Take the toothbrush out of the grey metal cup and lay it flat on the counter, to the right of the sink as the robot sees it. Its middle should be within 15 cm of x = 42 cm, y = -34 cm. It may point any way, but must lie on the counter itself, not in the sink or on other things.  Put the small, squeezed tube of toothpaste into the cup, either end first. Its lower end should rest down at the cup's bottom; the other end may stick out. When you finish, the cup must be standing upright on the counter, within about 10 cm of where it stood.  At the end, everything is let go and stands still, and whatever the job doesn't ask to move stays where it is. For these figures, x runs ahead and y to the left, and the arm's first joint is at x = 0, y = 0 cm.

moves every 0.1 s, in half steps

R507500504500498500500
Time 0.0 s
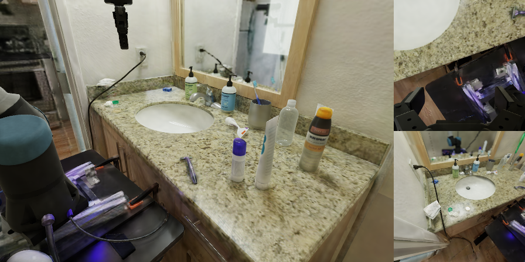C527 R446518418499600500533500406085

R530502519505492497500
R563504541508484494500
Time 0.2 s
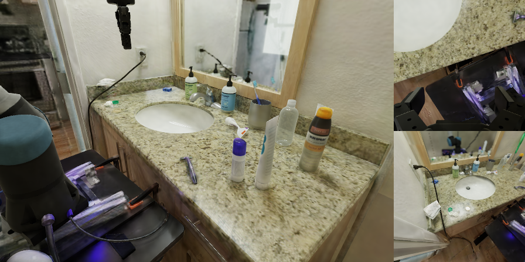C527 R450518420500600501536502407085

R597508562513476491500
R626512576514470489500
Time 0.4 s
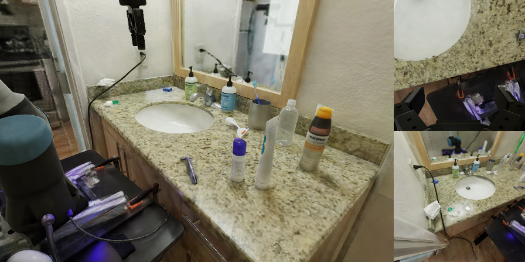C527 R459519426503600506543504410085

R652520586517464484500
R672526590516460480500
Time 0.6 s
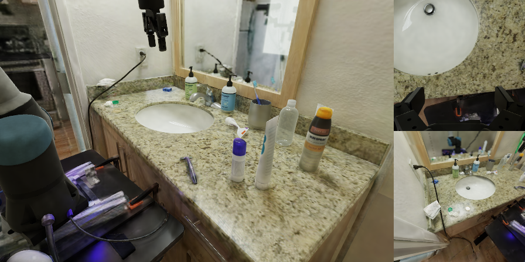C527 R473520434507599512554506416085

R688534590516454475500
R698542585514452473500
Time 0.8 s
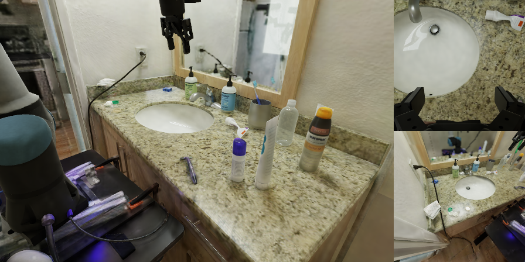C527 R491523442513598518566505425085

R703550576513452470500
R700556565511454468500
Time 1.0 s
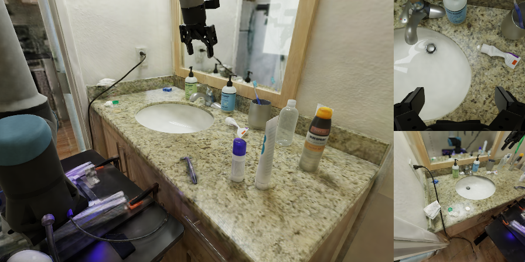C527 R509528449519595525577501436085

R693560552508454467500
R678564539504456466500
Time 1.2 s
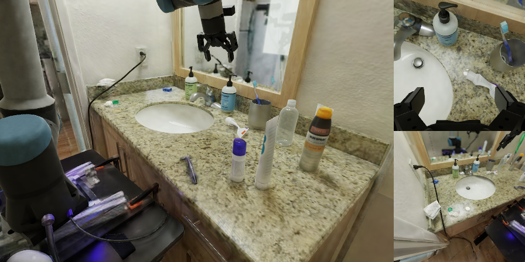C527 R527533454526592530585493448085

R661564528501460467500
R638562519500466471500
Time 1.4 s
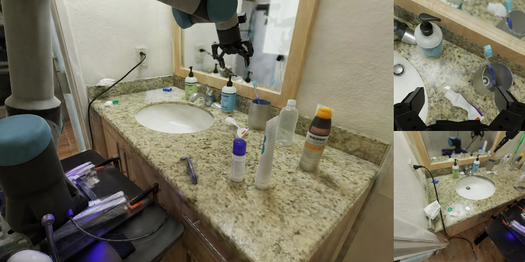C527 R541538457531589534590484459085

R613554512501474475500
R583542508499480481500
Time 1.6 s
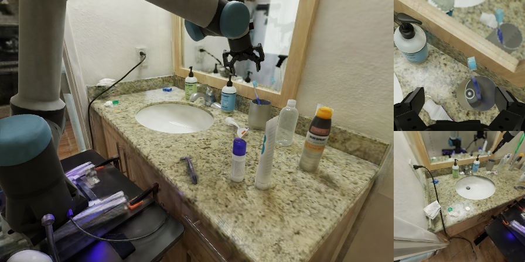C527 R551543458535586537591477466085

R549528502499488489500
R521514500499494496500
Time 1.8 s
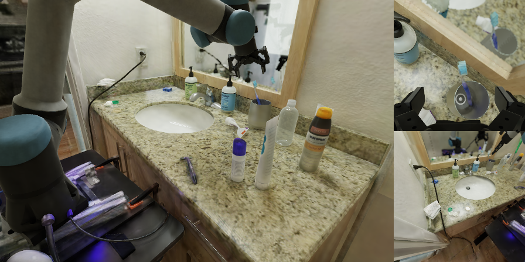C527 R555545458537585538592474469085

R504506499
hold
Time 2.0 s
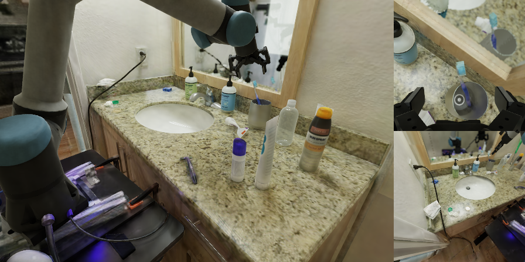C527 R556545458537585538592474470085

R498504499
R498504499
R498504499
R498504499
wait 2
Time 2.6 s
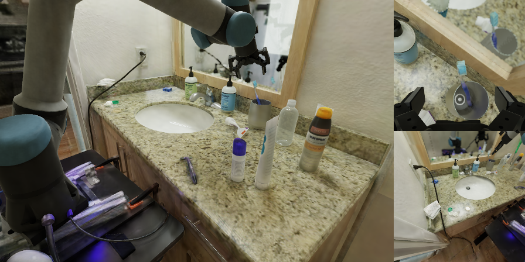C527 R556545458537585538592474470085

hold
hold
R506512502498496499481
